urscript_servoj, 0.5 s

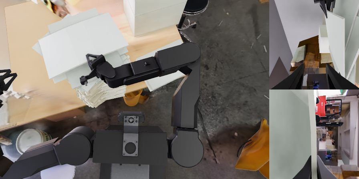R joints -98 3 88 -111 -21 1 63, 373 201 502, 68 70 -22, 21 10 97, 6. L joints 110 -110 -83 96 -5 -27 72, 256 481 565, 56 -83 0, 0 0 -100, 34. Camera 0 -14 1223, 30 1 -95, 3 -100 0
servoj([-1.7096, 0.0494, 1.5382, -1.9447, -0.3726, 0.0119, 1.1041]) # right
rq_move(239) # right
servoj([1.9256, -1.9232, -1.4497, 1.6672, -0.0910, -0.4626, 1.2644]) # left
rq_move(167) # left

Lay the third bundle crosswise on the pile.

servoj([-1.7458, 0.0240, 1.4982, -1.8103, -0.7597, 0.1753, 1.0617]) # right
rq_move(174) # right
rq_move(166) # left
